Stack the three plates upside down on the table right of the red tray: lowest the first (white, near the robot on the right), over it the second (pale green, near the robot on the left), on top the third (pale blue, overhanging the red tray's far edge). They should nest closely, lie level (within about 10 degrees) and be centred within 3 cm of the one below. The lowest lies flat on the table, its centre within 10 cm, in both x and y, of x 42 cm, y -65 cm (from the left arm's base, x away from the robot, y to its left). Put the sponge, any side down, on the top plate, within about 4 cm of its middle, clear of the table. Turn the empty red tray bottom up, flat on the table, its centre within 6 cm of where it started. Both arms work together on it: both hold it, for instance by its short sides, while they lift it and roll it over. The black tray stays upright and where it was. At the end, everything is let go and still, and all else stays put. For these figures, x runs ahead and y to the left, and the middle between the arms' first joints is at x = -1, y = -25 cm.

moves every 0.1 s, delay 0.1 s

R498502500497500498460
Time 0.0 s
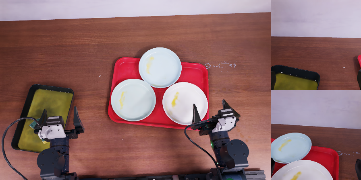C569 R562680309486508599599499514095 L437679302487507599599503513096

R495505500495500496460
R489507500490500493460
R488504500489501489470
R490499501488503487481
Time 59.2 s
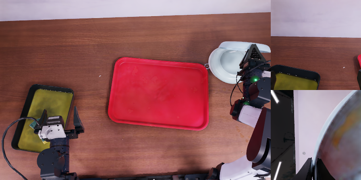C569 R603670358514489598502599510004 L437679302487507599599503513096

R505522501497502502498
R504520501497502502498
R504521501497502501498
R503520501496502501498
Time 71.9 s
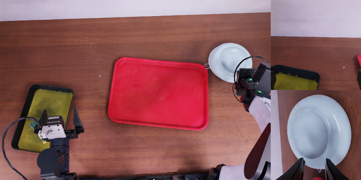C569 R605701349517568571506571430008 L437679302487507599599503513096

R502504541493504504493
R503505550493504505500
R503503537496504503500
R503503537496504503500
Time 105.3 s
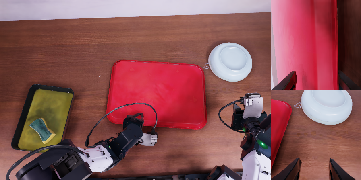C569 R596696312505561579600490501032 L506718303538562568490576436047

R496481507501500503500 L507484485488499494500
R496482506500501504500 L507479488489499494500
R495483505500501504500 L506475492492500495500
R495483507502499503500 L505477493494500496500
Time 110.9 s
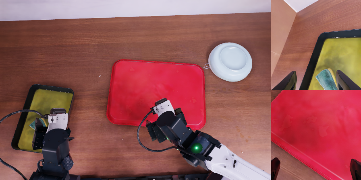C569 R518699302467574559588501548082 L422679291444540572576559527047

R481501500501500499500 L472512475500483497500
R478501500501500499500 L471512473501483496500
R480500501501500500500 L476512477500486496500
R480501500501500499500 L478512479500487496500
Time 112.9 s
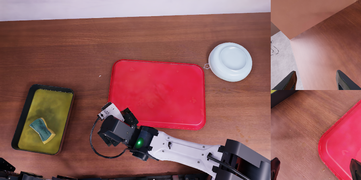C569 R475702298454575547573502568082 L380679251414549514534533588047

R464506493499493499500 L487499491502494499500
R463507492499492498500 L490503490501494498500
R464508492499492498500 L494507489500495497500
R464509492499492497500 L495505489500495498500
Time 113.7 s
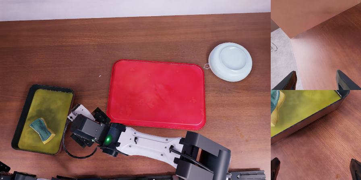C569 R450703296447575538562504578082 L378679250415551513532531590047

R465511490499491497500 L497500493
R500500500500500500500 L500500500500500500500
R500500500500500500500 L500500500
R505501500 L500499502
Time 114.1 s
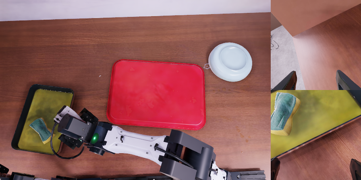C569 R443705295444576534557505582082 L377679248414551511530530591047

R503498500 L501499504
R503498501 L501499506
R503498502 L501499506
R503498502 L501499506
R503498502 L501499507
R503498502 L501499506
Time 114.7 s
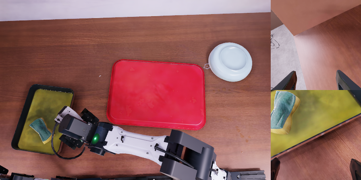C569 R443705295445576534557505582082 L377679248414551511529530591047

R502497501 L501500504
R501497501 L501500503
R501497501 L501500503
R501497501 L500500503
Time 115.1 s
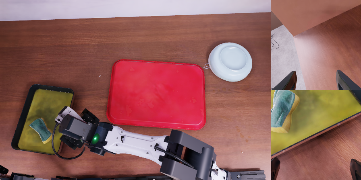C569 R443705295445576534557505582082 L377679248414550511529530591047

R501497501 L493500507
R501497501 L487499511499503500500
R489498500501497500500 L476500513499502499500
R477498498502494500500 L469499513499502498500
R463500497503490501500 L466498514499502499500
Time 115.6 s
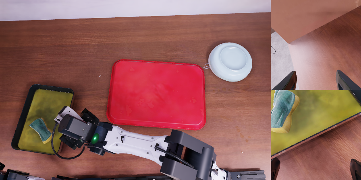C569 R440701296443575534557506582082 L371678255415550518536530588047

R459515492503487498500 L468498513499501499500
R471529488501487494500 L477500508
R474532485500487494500 L478497506499500500500
R474527486500488495500 L478496505
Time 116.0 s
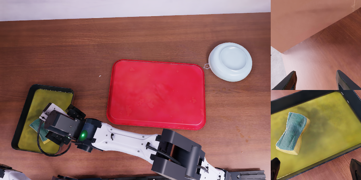C569 R430700296440573533550503586082 L362679260417551521540530587047

R473524487500488497500 L478497506499500500500
R478525486500489496500 L482499504
R483528486500490496500 L486499501
R485529487499492496500 L489499500498499500500
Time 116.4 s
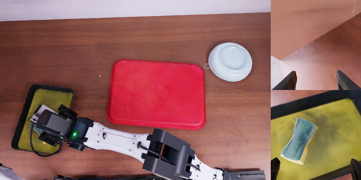C569 R423701296437572530544501590082 L356678263417551522541530586047

R487529487499492496500 L490499500
R488528487499493496500 L490499499
R489529487499493496500 L490500499499499500500
R489529487499493496500 L490500498
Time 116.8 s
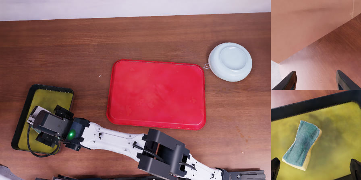C569 R420702296436571529541500591082 L354678265417551523542529586047

R490529488499493496500 L491500498
R493528488498494496500 L493500496
R496526488498495495500 L494500496
R497525488498495496500 L495500496
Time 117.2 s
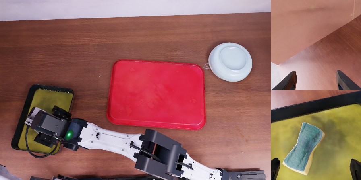C569 R418703295436572528540500592082 L353678265417551523542529586047

R496524489498495496500 L495500495
R496525488498495496500 L495500495
R497521490499496497500 L495500495
R499513493499498498500 L496501495
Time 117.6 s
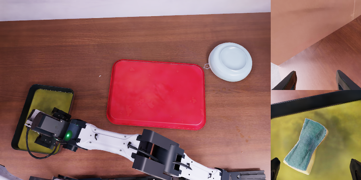C569 R418708293437574525537500593082 L353678265417551523542530586047

R500504497 L498501496
L499500497
L499500497
L499500498
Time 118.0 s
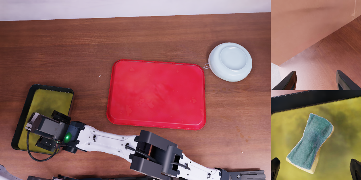C569 R418709292437574524536500593082 L352678265417551523542530586047

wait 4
R501501501
hold
hold
R492511501498502500500
R486520500496504500500
R485520500496505500500
R486517500496504500500
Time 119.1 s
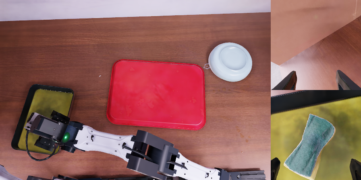C569 R415715293439575524538502593082 L352678265417551522542530586047

R485508501498503502500
R484504503499502503500
R487505503
R489505502
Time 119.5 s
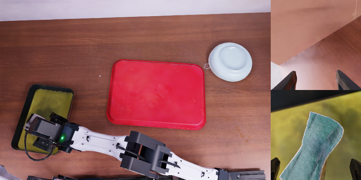C569 R411720293438575523539503592082 L352678265417551522542530586047

R491502502
R492501502
R492501502
R492502502
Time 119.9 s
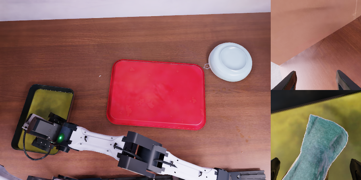C569 R409721294438575523539504592082 L352678265417551522542530586047

R493503502
R495501502
R497499501
R498498501
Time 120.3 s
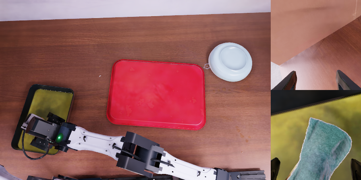C569 R408723294438575524539504592082 L352678265417551522542530586047

R498498501
R498498501
R498498501
R499498501
hold
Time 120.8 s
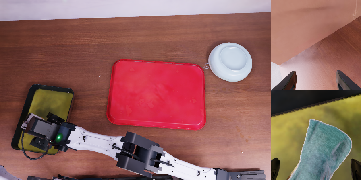C569 R407723294438575524539504592082 L352678265417551522542530586047

hold
hold
hold
hold
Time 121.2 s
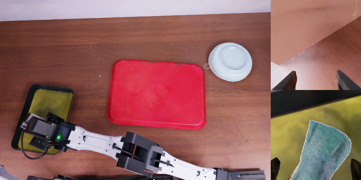C569 R407722294438575524540504592081 L352678265417551522542530586047

hold
R500500500499501500495
R500500500499501500495
R499500500500500500492
R500501500500500500492
R500501500500500500492
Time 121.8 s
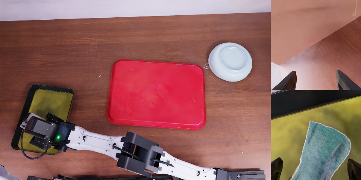C569 R407722294438575524540505591072 L352678265417551522542530586047

R501501500500500499492
R500501499500500499492
R500501500500500500492
R500501500500500500492
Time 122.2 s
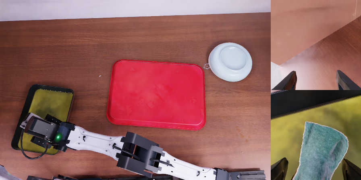C569 R407722294438575523540505591060 L352678265417551522542530586047

R501502500500500500492
R500502500500500500492
R501502500500500500492
R501502500500500500492
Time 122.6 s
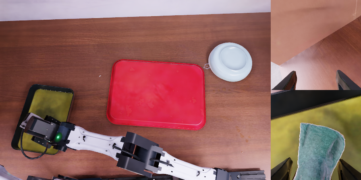C569 R407722294438575524540505591051 L352678265417551522542530586047

R501502499500500500492
R502503499500500499495
R502503499500500499495
R502502499500500499506
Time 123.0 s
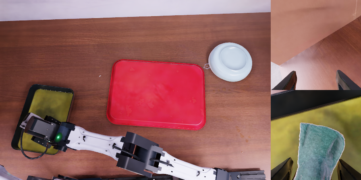C569 R407722294437574524540505591051 L352678265417551522542530586047

R502502499
R502501499
R502501499
R502495499
R503489499
R505474498
R508458497
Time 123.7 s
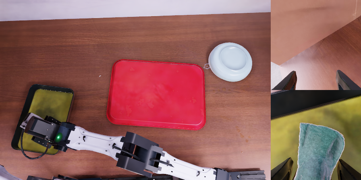C569 R407722294438575523540505591051 L352678265417551522542530586047

R511442497
R510430497501500504500
R506426499502500507500
R501427501503500509500
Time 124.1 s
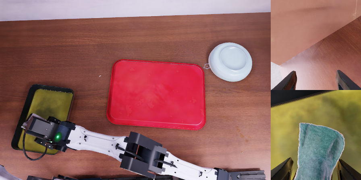C569 R413713292443579522540504591050 L352678265417551522542530586047

R499442501502500508500
R498458501502500506500
R498468501502500505500
R497469502502500505500
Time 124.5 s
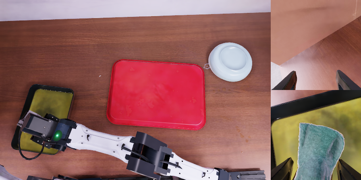C569 R413708292442578522540504591050 L352678265417551522542530586047

R497469502502500506500
R497468502502500506500
R497470502502500506500
R496474502501500505500
R497484501501500503500
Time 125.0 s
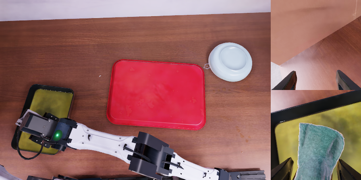C569 R413702292439576523540505591050 L352678265417551522542530586047

R497495501
R498498501
R498498501
R498498501
R498499501
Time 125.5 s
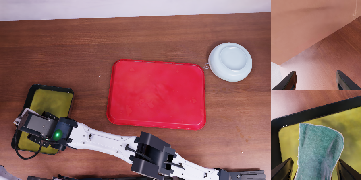C569 R413700292438575523540505591050 L352678265417551522542530586047

hold
R501505500
R501506500
R501506500
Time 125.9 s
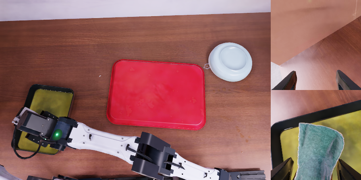C569 R412699292437574524540505591050 L352678265417551522542530586047

R501506500
R503505505500501499500
R508505519500504499500
R518505540500508499500
R532505565499513499500
R549505590499518499500
R565501605500522499500
R579491611501524501500
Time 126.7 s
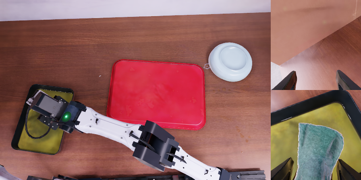C569 R428704323446577535559504581050 L352678265417551522542530586047

R593486611501526502500
R610486609501528502500
R578490570501519501500
R588494564501520501500
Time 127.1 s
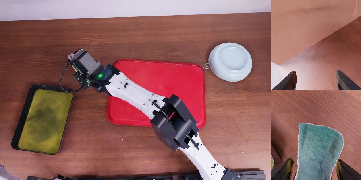C569 R458701356457576549579504562050 L352678265417551522542530586047

R606497563500523501500
R638498567500528501500
R608495551500522501500
R615494541501523501500
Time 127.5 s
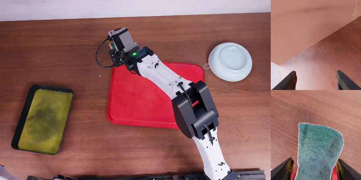C569 R497702379473576560593504537050 L352678265417551522542530586047

R620495528501524501500
R643499519500528501500
R608497512500521501500
R609497503500521501500
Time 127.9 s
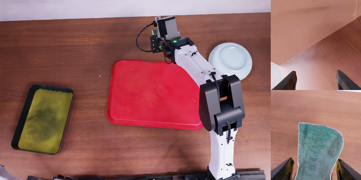C569 R539702388492576565600503509049 L352678265417551522542530586047

R606498491501521501500
R620501481501524501500
R627501474501526501500
R613501468500524501500
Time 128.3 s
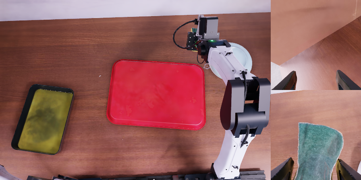C569 R577702385509575566598504483049 L352678265417551522542530586047

R590501465500520501500
R566501467501515501500
R547501472501512501500
R529501479501508501500
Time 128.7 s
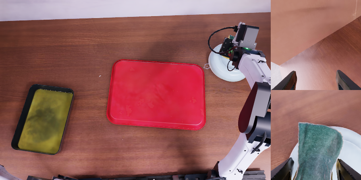C569 R604703375522575562593504463049 L352678265417551522542530586047

R513500487501504501500
R504500492
R501499494
R501499494
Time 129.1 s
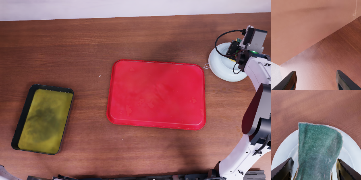C569 R607703374523575562592504461049 L352678265417551522542530586047

R500499494
R500499494
R500499496
R500499498
R500500498500500501506
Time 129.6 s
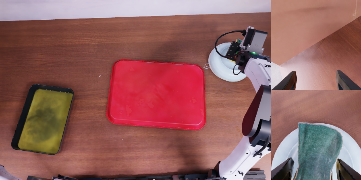C569 R607703373523575562592504460049 L352678265417551522542530586047

hold
hold
hold
hold
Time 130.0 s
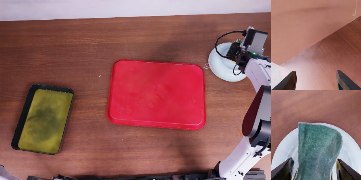C569 R607703372524575562592504460049 L352678265417551522542530586047

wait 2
R500506500
R500510500
R500512500
R500514500
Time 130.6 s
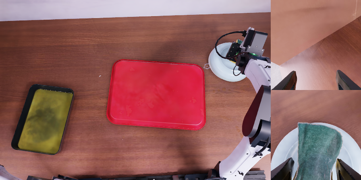C569 R607703372524574563592505460049 L352678265417551522542530586047

R500516500
R500516500
R500518499
R499521500
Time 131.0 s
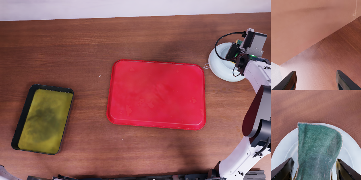C569 R607704372524573564592505460049 L352678265417551522542530586047

R499521499497500501500
R499520499496500501500
R499520499496500501500
R499520499496500501500
